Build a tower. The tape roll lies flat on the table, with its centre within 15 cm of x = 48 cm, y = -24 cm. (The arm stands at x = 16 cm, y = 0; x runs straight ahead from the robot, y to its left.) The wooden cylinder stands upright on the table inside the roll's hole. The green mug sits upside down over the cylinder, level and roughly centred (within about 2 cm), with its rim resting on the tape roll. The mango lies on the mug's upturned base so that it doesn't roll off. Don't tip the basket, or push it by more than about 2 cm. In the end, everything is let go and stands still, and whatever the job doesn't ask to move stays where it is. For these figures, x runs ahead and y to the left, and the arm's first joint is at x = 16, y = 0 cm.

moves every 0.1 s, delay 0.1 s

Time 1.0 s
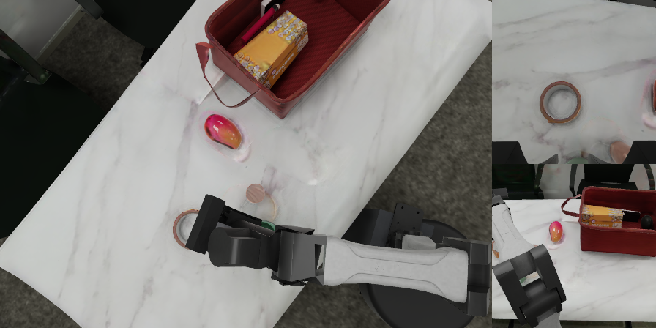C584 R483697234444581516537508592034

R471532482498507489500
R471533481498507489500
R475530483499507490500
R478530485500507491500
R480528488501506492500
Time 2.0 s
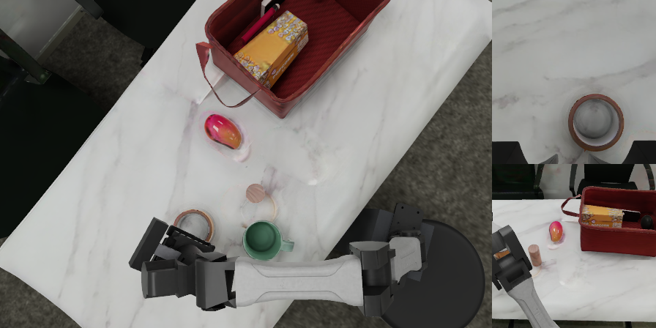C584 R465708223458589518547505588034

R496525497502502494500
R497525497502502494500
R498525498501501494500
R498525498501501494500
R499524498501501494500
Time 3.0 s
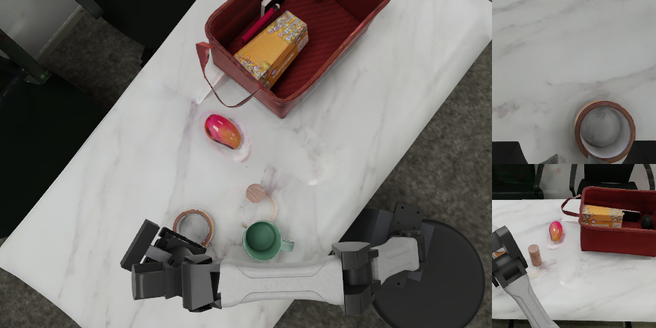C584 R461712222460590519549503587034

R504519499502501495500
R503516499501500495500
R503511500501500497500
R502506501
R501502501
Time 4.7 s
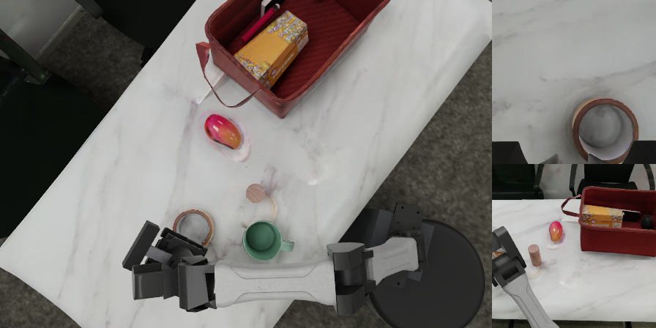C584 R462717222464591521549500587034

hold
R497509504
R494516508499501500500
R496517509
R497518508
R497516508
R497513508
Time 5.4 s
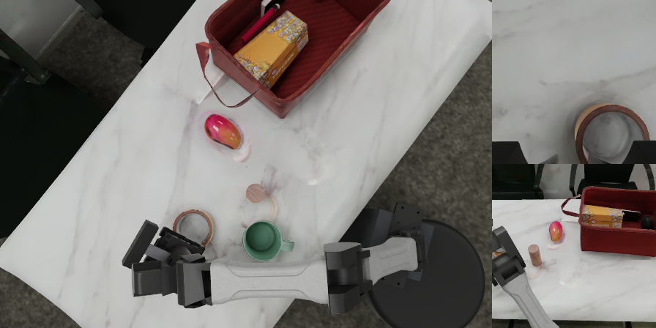C584 R460723223464591521550500587034

R498512508
R499509507
R498508506
R498508506
R497509506
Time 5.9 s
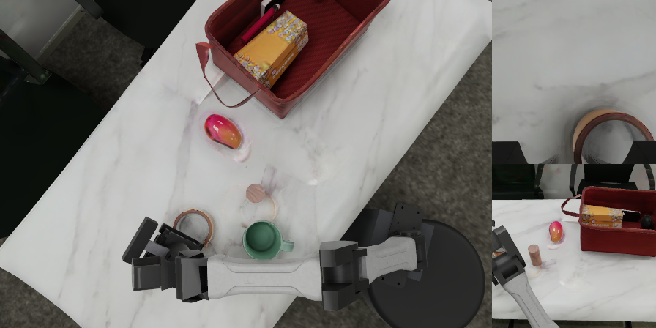C584 R459726224464591521550500587034

R497508506
R498506506
R500504505
R500502504
R500501504
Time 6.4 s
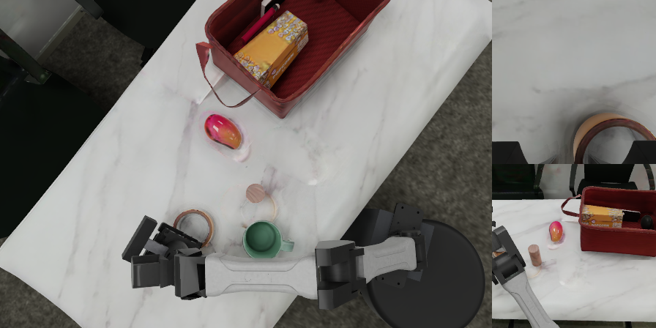C584 R458728224464591521550500587034

R500501504
R500501504
R500501504
R500500502
hold
hold
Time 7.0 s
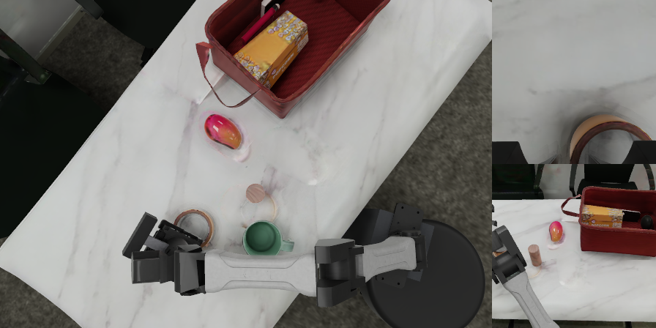C584 R458728225465591520550500587034

hold
R499499500500500500466
R500499500501500500466
R499499500500500500481
R499498500501500500492
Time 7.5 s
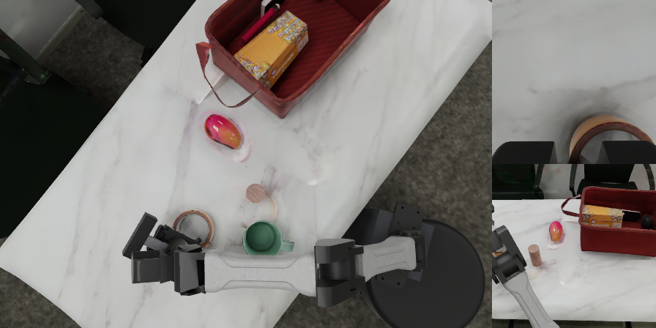C584 R458729225465592520549500587008

R499498500501500500492
R499498500501500500492
R499498500
R499498500
R499498501
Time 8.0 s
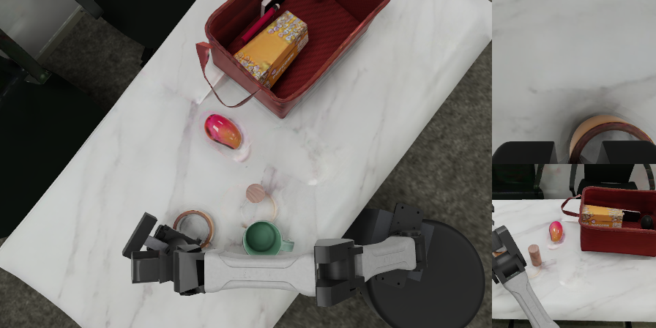C584 R458729225465592520549500587008

R499499501
R499486501
R500474501
R502454508500501503492
R504440515500502505492
R513436525500503505492
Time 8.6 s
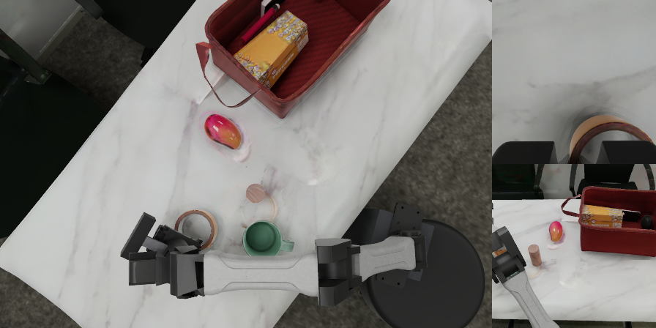C584 R462720226470593520549497587008

R519435535500504506492
R525441536500504506492
R525441532500503509492
R529445526499501509492
R523461515499500506492
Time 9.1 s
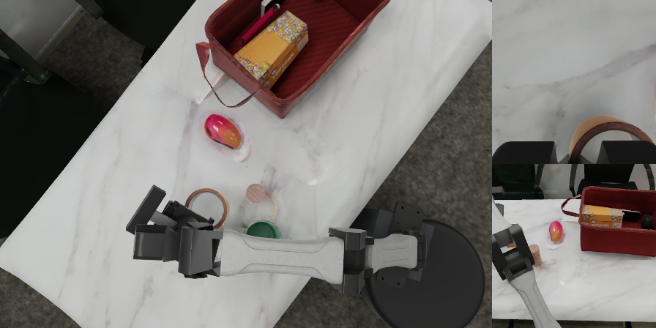C584 R470704240470592524555497583008

R526472515499500504492
R531480516498500503492
R538479521498501503492
R528476517499500504492
R529476517499500505492
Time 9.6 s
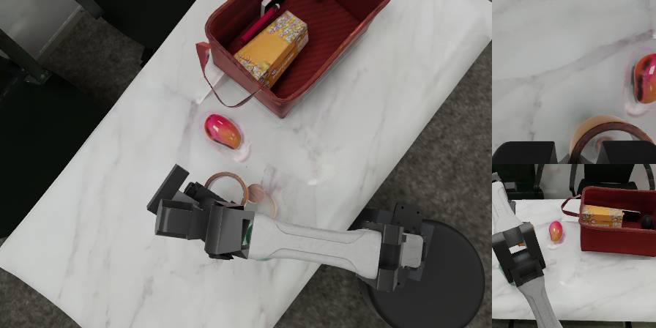C584 R481700249471593524557496582008

R533482516499500505492
R540486518498500504492
R531486515499500504492
R531488514499500504492
R533492513499500505492
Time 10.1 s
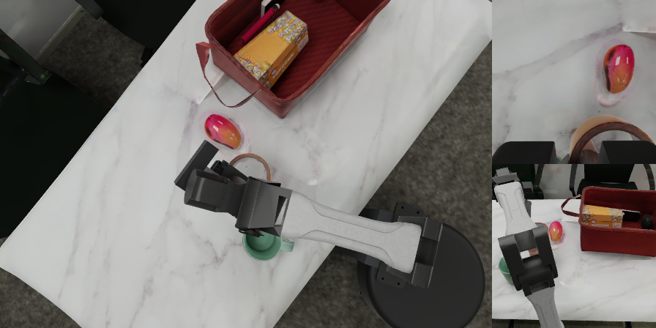C584 R492698257470592525559497581008

R540495516499500504492
R531492513500500504492
R531494512500500504492
R532499511500499504492
R540504514499500503492
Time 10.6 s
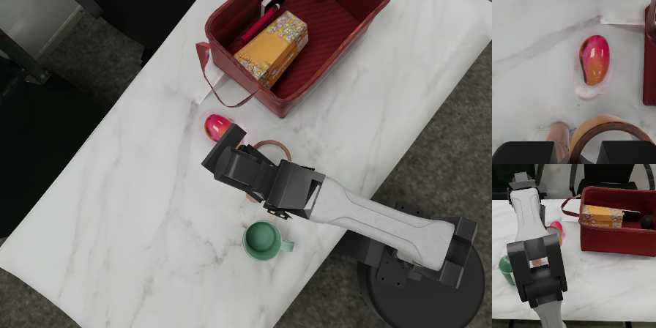C584 R504700264471592525561498579008

R531500511499500503492
R530502509500499504492
R530505509500499505492
R538509511499500503492
R529504508500500503492
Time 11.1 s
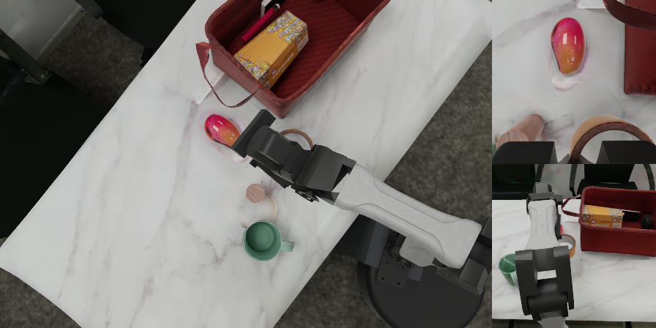C584 R517705272472592526564498577008

R527507507500499503492
R528511508501499504492
R536515510500500503492
R528510506
R525512505500498503492
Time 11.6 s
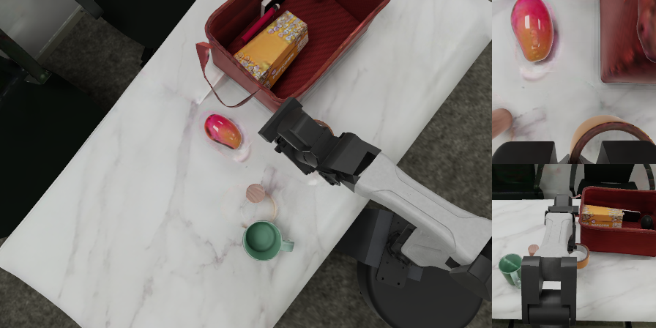C584 R529713279473593527566497575008

R525515506501498505492
R530519506500499504492
R525514502
R517513500500498503492
R512511499501498504492
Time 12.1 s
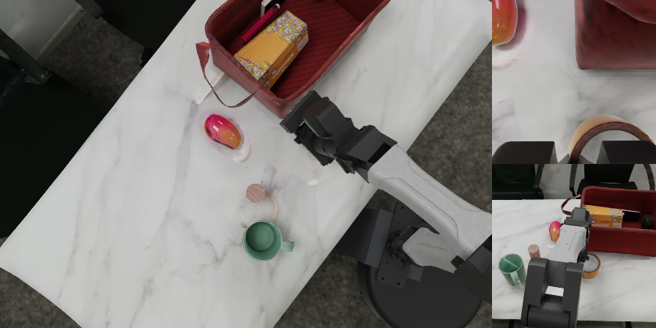C584 R538720283473593527567498574008

R512511498501499504492
R511510497501499503492
R508506496501499503492
R506504496501499504492
R505505496501499504492
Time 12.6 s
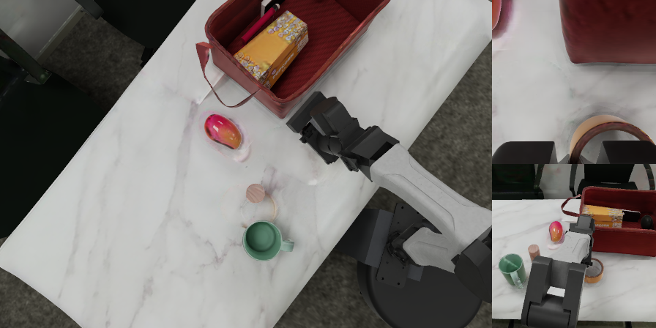C584 R541725284473592527567498574008

R505506495500499503492
R504506495500499503492
R503506495500500503492
R504506494
R504505493
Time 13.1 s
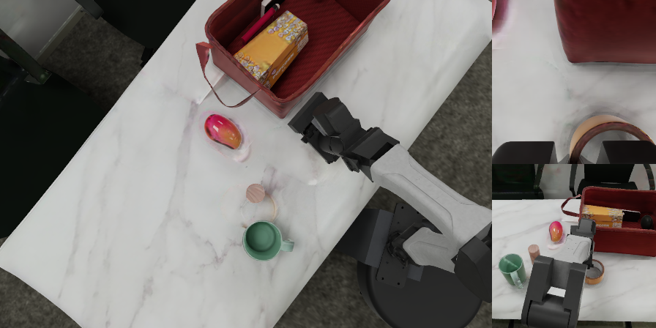C584 R541728284472592528567498574008

R504503494
R503502495
R503502495
R502502494
R502500495
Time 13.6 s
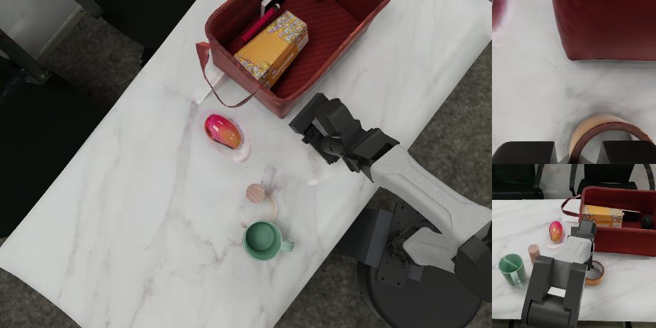C584 R542729284472592527567498574008

R500497497
R500497498
R500497499
R500498500
hold
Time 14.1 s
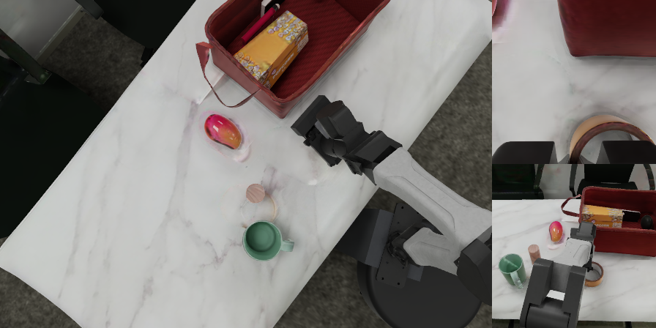C584 R542728283470591527567500574008

hold
hold
R500500501500500500540
R500500501500500500540
R500500500500500500540
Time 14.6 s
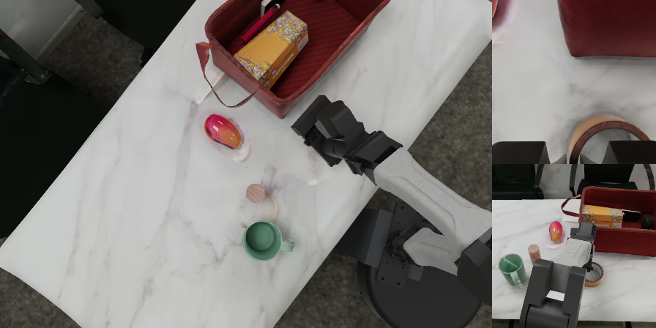C584 R542728283470591527567500574036

R500500500500500500528
R500500500500500500509
hold
hold
hold
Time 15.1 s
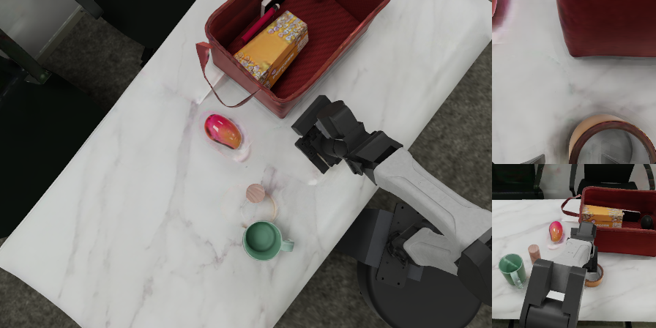C584 R542728283470591527567500574064

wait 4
R502487498
R503474497
R497458493
R486444497504499503500
R472452494504499503500
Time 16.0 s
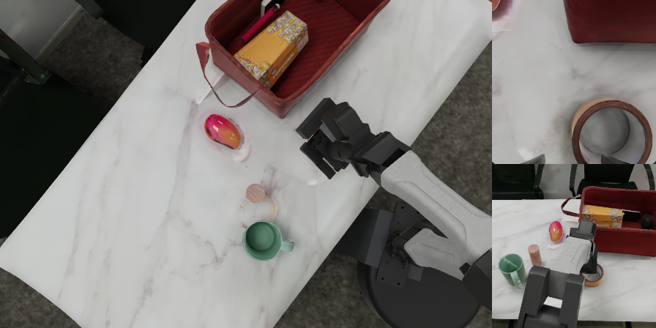C584 R545720278473593524567501575064

R461467488503500503500
R461481484
R464486482499504499500
R465487482499505498500
R465488483500505498500
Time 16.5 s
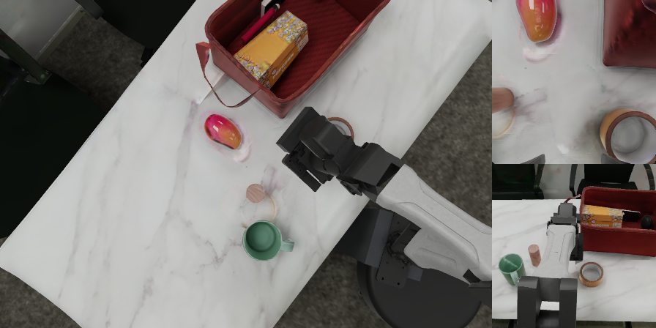C584 R531710270469592523563501578064

R465486482500505498500
R465485481500505498500
R465486482500505499500
R466486482500505499500
R469488483500505499500
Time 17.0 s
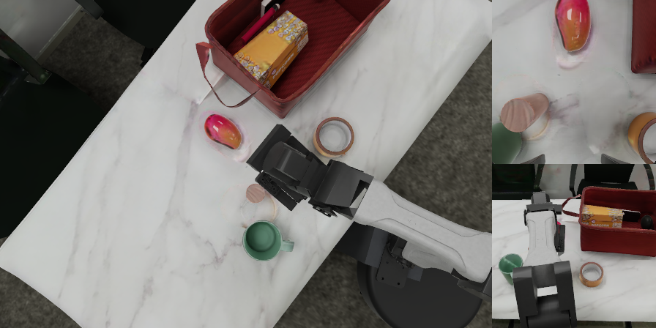C584 R517704260472593522563501577064

R471489485500505499500
R475491488500504499500
R482495493501504499500
R483499495501503499500
R484501495501503499500
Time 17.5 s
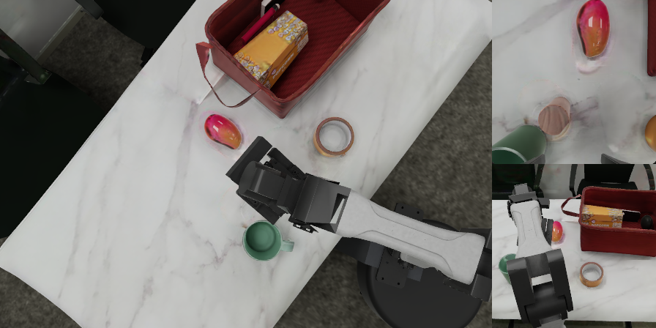C584 R511701255473594522565501576064

R483501495
R485501496
R486501496
R486501496
R486501496
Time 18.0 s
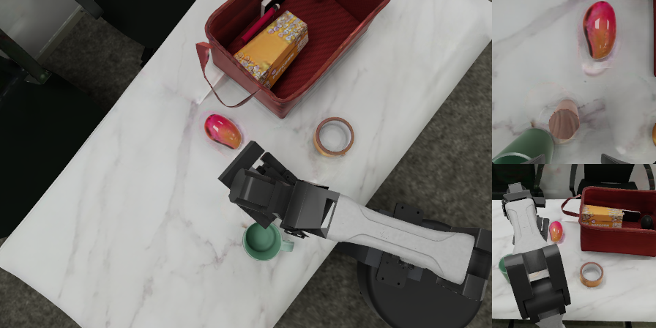C584 R508702253473594522566501575064

R487501497500501498500
R490501498
R491501500
R492501499
R493501499
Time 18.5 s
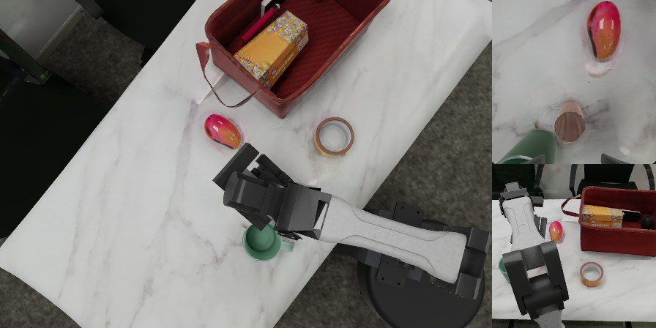C584 R506702252474594522566501575064

R493501499
R494501500
R497500501
hold
hold
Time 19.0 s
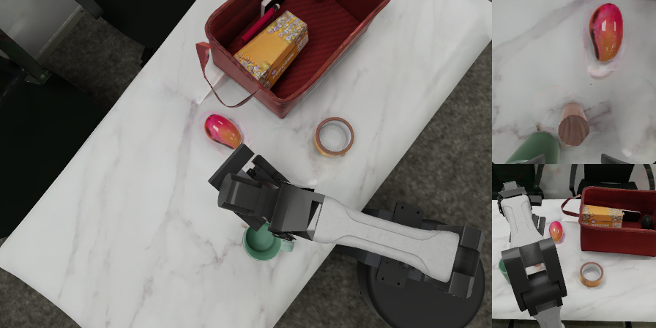C584 R505702252475594522567500575064

hold
hold
R497513504
R495523507
R497526507
R505531504499500496500
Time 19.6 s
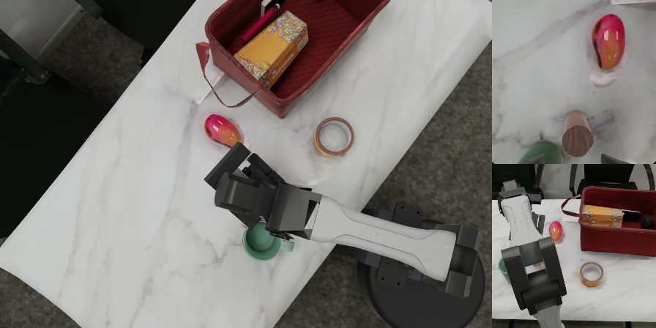C584 R501704253471593524567502575064

R505530504499500496500
R505528505499500496500
R506526505499500496500
R508522505499500496500
R509520504499500496500
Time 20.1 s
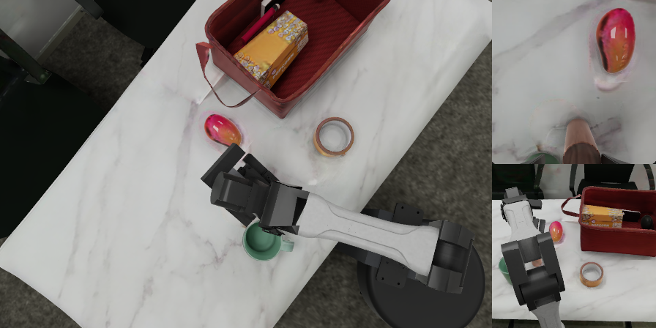C584 R499711254471593524567501574064

R508519505499500496500
R508520505499500496500
R508521505499500496500
R509520504499499496500
R509517503499499496500
